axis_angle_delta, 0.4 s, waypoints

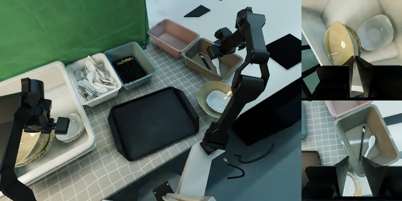R 328 -566 189, 36 -4 -93, -11 -99 0, 31. L 359 294 177, 22 36 -91, -40 -81 -42, 4. Camera -27 27 745, 44 -25 -86, -49 -87 0

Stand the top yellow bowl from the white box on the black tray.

right position: 0.0 0.0 0.0; gripper: 3.2
left position: -3.1 -1.9 9.1; rotation: 0.12 -0.23 -0.96 15.4; gripper: 0.0
